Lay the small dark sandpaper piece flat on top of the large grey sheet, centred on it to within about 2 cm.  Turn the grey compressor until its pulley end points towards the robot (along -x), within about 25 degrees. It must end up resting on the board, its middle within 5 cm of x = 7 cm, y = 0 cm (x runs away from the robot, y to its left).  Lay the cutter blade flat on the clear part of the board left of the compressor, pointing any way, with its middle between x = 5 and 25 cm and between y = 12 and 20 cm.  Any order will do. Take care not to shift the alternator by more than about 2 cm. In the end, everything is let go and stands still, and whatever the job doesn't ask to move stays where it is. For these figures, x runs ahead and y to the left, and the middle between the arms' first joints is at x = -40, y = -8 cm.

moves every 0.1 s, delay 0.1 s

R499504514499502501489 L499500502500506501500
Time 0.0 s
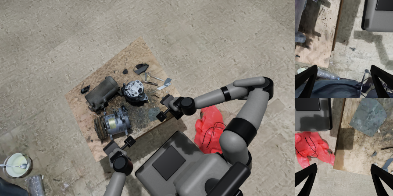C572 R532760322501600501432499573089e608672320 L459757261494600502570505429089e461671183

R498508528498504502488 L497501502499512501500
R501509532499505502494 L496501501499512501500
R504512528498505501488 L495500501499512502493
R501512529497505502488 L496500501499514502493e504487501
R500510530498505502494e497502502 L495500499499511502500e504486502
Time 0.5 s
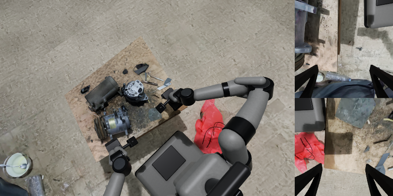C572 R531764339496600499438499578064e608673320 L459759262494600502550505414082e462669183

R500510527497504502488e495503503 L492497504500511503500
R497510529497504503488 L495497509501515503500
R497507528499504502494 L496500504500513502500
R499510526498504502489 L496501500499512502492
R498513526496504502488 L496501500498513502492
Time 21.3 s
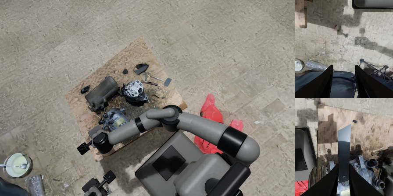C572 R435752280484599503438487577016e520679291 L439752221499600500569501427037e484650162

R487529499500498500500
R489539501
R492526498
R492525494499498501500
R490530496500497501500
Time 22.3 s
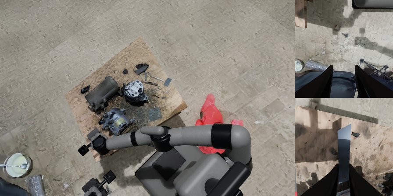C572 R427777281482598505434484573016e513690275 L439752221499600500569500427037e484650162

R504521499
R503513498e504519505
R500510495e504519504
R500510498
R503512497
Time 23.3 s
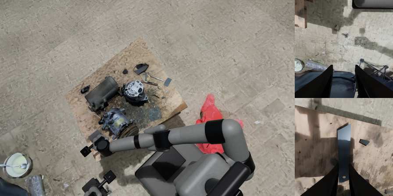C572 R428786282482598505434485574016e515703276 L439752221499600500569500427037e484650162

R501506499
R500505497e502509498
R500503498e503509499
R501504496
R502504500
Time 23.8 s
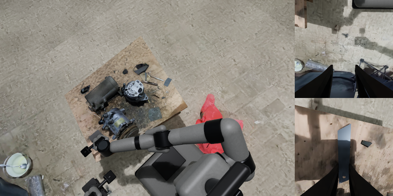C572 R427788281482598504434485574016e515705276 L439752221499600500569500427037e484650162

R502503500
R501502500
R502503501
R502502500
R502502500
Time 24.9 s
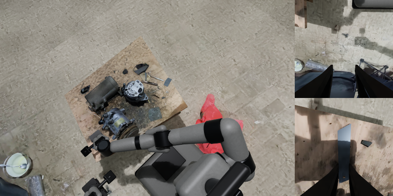C572 R428788281483598504434485574027e516706276 L439752221499600500569500427037e484650162

R499496501500500500511
R499496500
R498486498e505507504
R498477497e507507508
R499460495500498501509
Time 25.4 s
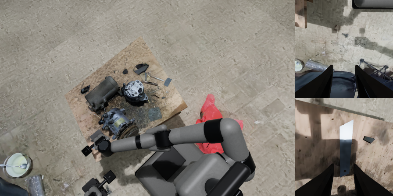C572 R430784280485599503434487574034e518706280 L439752221499600500569500427037e484650162

R503447495500497499509
R505439500501497500510
R509439502502496501507
R518445508501496500500
R523449515501497499500
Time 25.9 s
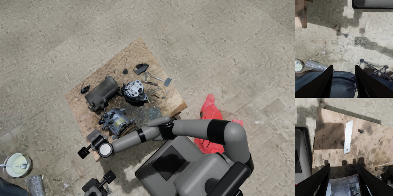C572 R434759279486599501430489571046e523702291 L439752221499600500569500427037e484650162

R526464521502498499500
R527476520502498499500
R529484518501498499500e521476530
R530490519501498499500e524478529
R527490524503498500500
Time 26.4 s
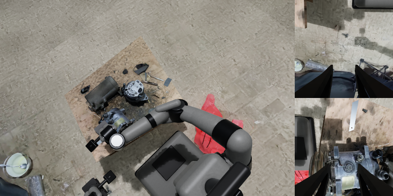C572 R448748288488599501428491569046e533694306 L439752221499600500569500427037e484650162

R530496522501498499500
R521500512
R520498511500498499500
R525497511500496499500e524488516
R531498518500497499500e530486519
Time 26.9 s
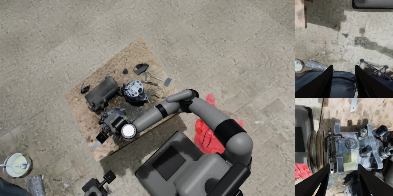C572 R463747298490600500426493567046e546690316 L439752221499600500569500427037e484650162

R518497516
R518496513501498500500
R523496511500496500500
R530497519501497500500
R519499514
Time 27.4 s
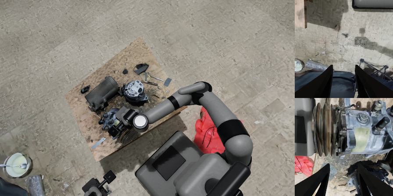C572 R474747306491600502425492565046e557687322 L439752221499600500569500427037e484650162

R517499511500498500500
R521499512499496500500
R529500520e533488508
R519501514e521490504
R516500513501498500500
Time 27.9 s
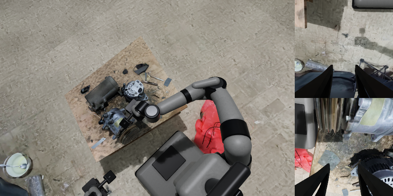C572 R486749315493600500424495565046e572684326 L439752221499600500569500427037e484650162

R517499515501495500500
R526503523501497499500
R516501516
R514503513
R515505515499496501500
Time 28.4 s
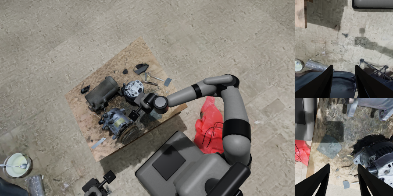C572 R494750323494600502422494562046e582681327 L439752221499600500569500427037e484650162

R522508525500497499500
R514506515
R511506515
R513508519499498501500
R521512528500499499500
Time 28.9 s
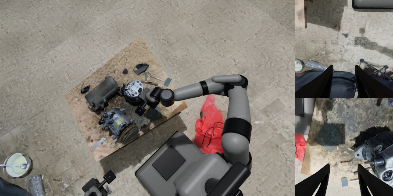C572 R502754333494600501419495559046e590681326 L439752221499600500569500427037e484650162

R514508518
R511507515500498500500
R512507520500497501500
R520512529500499499500
R513508518
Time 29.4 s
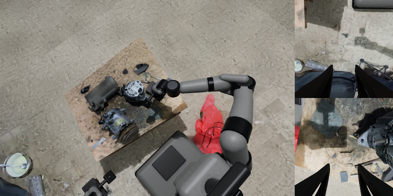C572 R511759346497600501418497557046e596680325 L439752221499600500569500427037e484650162

R510507515
R511508519500497501500
R518511527500498500500
R513508518
R510506515500498500500
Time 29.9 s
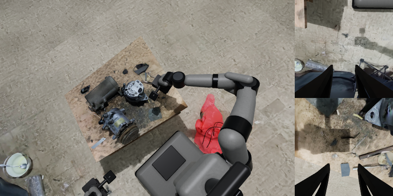C572 R520764356498600500417498556046e599681325 L439752221499600500569500427037e484650162

R511508520500497501500
R517511528500498500500
R513508518
R509507514
R510509519500497500500
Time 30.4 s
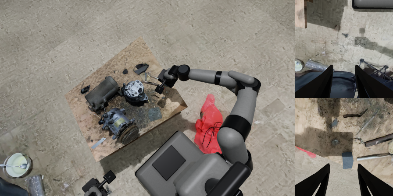C572 R527769367499600499415499553046e600682325 L439752221499600500569500427037e484650162

R515511526
R510509516500498500500
R500510508
R495512506
R497514506500498500500
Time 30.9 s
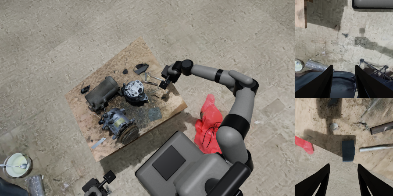C572 R533775375500600500415500553046e599685325 L439752221499600500569500427037e484650162

R497512504
R495508503
R495505502
R495504502
R495503502
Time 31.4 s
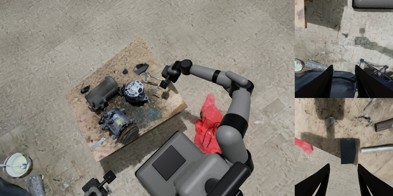C572 R533779377501600500415501552046e597689326 L439752221499600500569500427037e484650162

R495503501
R495503501
R495504501501498501500
R494502501
R494500499
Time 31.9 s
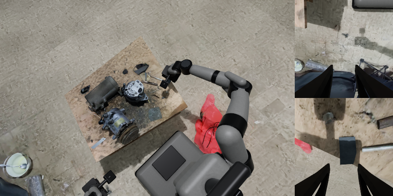C572 R534781378501600501414501552046e596690326 L439752221499600500569500427037e484650162

R494499499
R494498500
R494498500
R494498499
R496499499
R497499500
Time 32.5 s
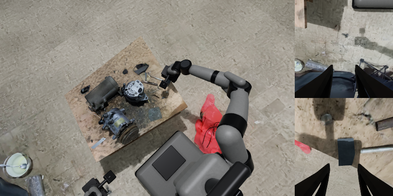C572 R533781378500600501414500551046e596691326 L439752221499600500569500427037e484650162

R498499500
R498499500
hold
hold
R499502500500501500500
R499504500499502500500
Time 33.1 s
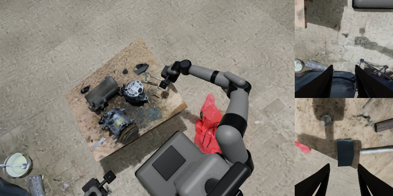C572 R532781378500600500414500551046e596691326 L439752221499600500569500427037e484650162

R499505501499503500500
R502506501500505500500
R503508500500505499500
R502508499499504499500
R500508498499503500500
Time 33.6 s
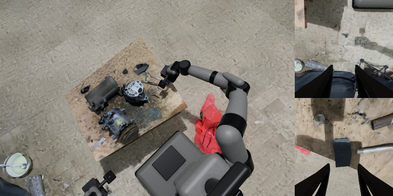C572 R531783379499600501416499555046e595692326 L439752221499600500569500427037e484650162

R502509499499504500500
R503508501499504499500
R502507501499504499500
R501507500499504500500
R502506500
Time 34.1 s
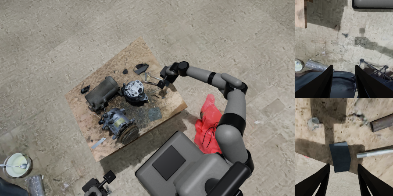C572 R531785379499600500419499558046e594694326 L439752221499600500569500427037e484650162

R503507499
R502507500
R502505500
R502505499
R502505500
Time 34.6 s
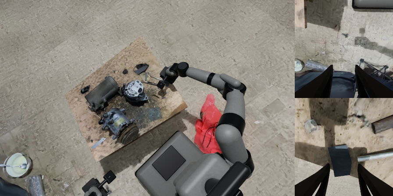C572 R531787379499600500420500559046e593695326 L439752221499600500569500427037e484650162

R502506500
R503505500
R502505500
R502505500
R502506500
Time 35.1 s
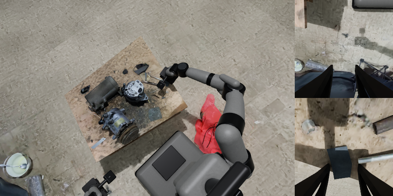C572 R531789379499600500420500560046e593696326 L439752221499600500569500427037e484650162

R502506499
R500500500
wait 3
R500502500
R500503500
R501502500500500500495
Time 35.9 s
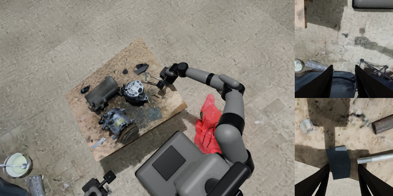C572 R531789379499600499420500560046e592696326 L439752221499600500569500427037e484650162

R501502500500500500495
R501502499500500500492
R501502499500500500492
R501502499500500500492
R501502499500500500492
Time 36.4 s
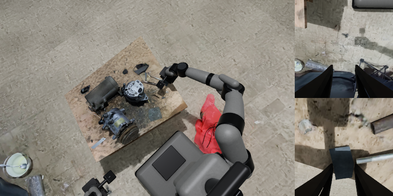C572 R530789379499600500420499560033e592697326 L439752221499600500569500427037e484650162

R501502500500500500492
R501501500500500500492
R501502499500500500495
R501502499500500500506
R501498499
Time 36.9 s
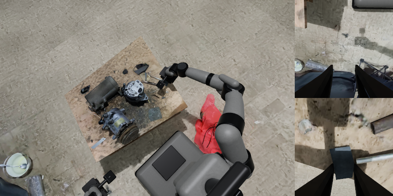C572 R530789379499600500420499560032e592696326 L439752221499600500569500427037e484650162

R502494498
R502487496
R502482495
R501486497
R500490503
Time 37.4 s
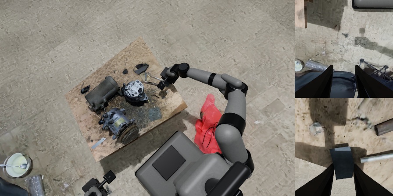C572 R531785378499600500420499560032e595694326 L439752221499600500569500427037e484650162

R500496501
R500497499
R500497500
R499497499
R499497500
R499498500
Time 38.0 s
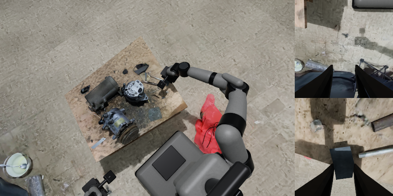C572 R531784378499600500420499560032e595693326 L439752221499600500569500427037e484650162

hold
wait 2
R495497486
R489494472
R487494473
R488493476
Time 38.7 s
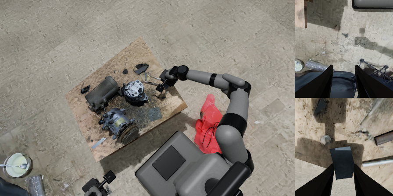C572 R528783368499600499420500559032e597691325 L439752221499600500569500427037e484650162

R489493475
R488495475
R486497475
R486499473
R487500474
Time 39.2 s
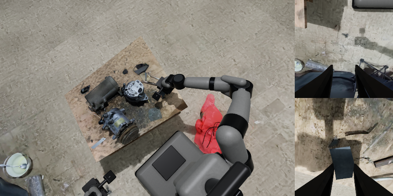C572 R523782354500600499420501560032e597690325 L439752221499600500569500427037e484650162

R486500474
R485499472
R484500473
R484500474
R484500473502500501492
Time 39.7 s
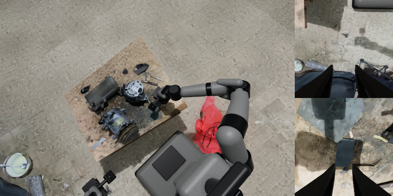C572 R518782341500600499421501561027e595691325 L439752221499600500569500427037e484650162

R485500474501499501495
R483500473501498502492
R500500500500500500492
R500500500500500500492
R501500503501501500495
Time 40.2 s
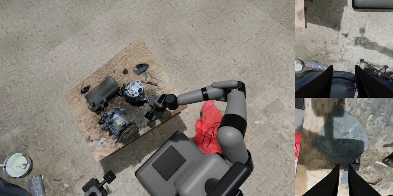C572 R514782332500600498420501560012e593693325 L439752221499600500569500427037e484650162

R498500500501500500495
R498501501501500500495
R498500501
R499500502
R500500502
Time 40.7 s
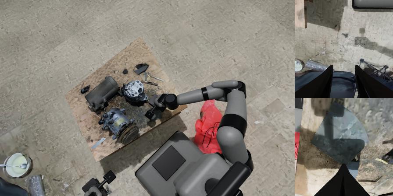C572 R514782332500600499420501561000e593693325 L439752221499600500569500427037e484650162

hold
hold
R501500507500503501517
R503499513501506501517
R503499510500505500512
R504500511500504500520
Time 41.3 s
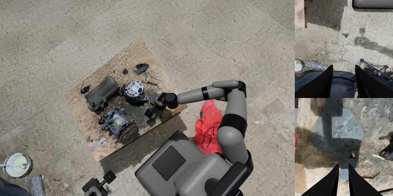C572 R514781335500600500423500564021e593693325 L439752221499600500569500427037e484650162

R504501510500505500518
R504501511500505500510
R504502506500503500500
R503502505500503500518
R503501506500503500518
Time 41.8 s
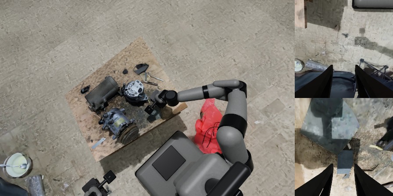C572 R515781338500600501426499567046e593692325 L439752221499600500569500427037e484650162

R503501507500504500510
R503501507500504500500
R503502507500503500500
R503502506500503500500
R503502504
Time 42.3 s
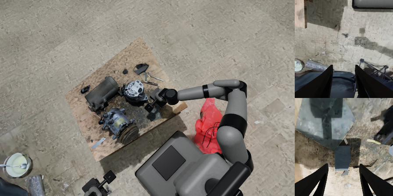C572 R516781341500600501428499570051e594692325 L439752221499600500569500427037e484650162

R502502502
R502502502
R502501501
R502501501
R502501501
hold
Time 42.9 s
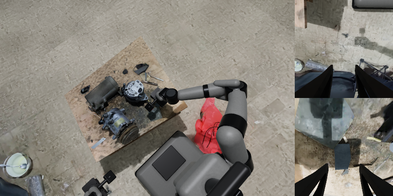C572 R516781341500600501429499571051e594692325 L439752221499600500569500427037e484650162

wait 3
R500502501
R501504501
R501506500
R500506499499500500500
R500506500
R499505499
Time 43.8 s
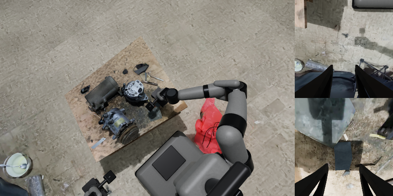C572 R518784343501600501431500572051e594694325 L439752221499600500569500427037e484650162

R498505497
R498505498500500501500
R498506499
R499506499
R499505499
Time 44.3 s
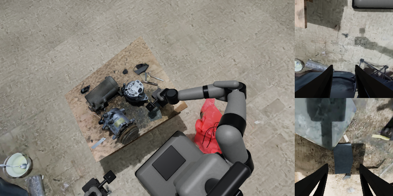C572 R518786342500600501431500573051e594695325 L439752221499600500569500427037e484650162

R498503499
R497504499
R497505499
R497504498
R497503498
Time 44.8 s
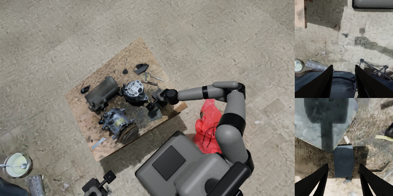C572 R518788342500600500432500573051e594696325 L439752221499600500569500427037e484650162

R497502499
R497503499
R497503499
R497504499
R500500500500500500500
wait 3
R499501499
R499502499
R499502499500500500495
R500502500500500500495
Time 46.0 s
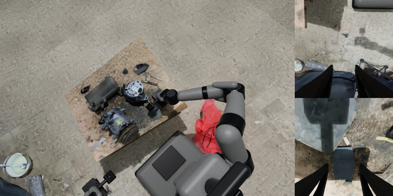C572 R518789342500600500432500573048e593697325 L439752221499600500569500427037e484650162

R500502499500499500492
R500502499500499500492
R501502499500500500492
R500501500500500500492
R500502499500500500492
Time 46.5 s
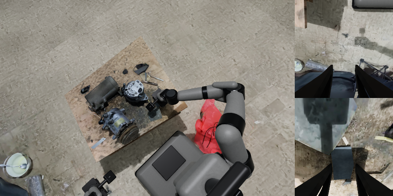C572 R518789343500600501432499573034e593697324 L439752221499600500569500427037e484650162

R500501499500500500492
R500500499500500500492
R500500499500499500495
R500500499500499500495
R499499503500500500506
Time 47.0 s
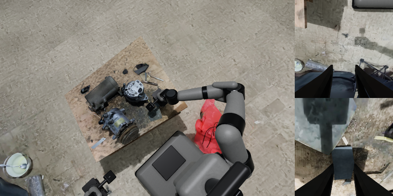C572 R518789343500600501432499573032e593697325 L439752221499600500569500427037e484650162

R498497506
R499496506
R498493509
R499488506
R499483502
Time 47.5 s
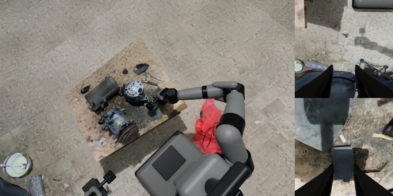C572 R518788344500600500432500574032e593696325 L439752221499600500569500427037e484650162

R498486501
R498492499
R499496498
R499497498
R499497498
R499497498
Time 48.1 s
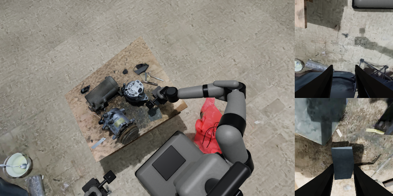C572 R518785345500600501432499573032e594695325 L439752221499600500569500427037e484650162

R499496499
R500497500
hold
hold
hold
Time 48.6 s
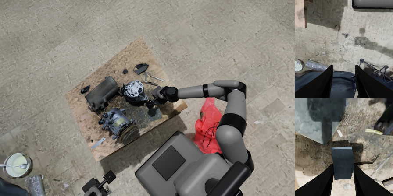C572 R518784345500600501432499574032e593694325 L439752221499600500569500427037e484650162

hold
R496498490
R492496480
R489496474
R488498473
R488499475
R487500474
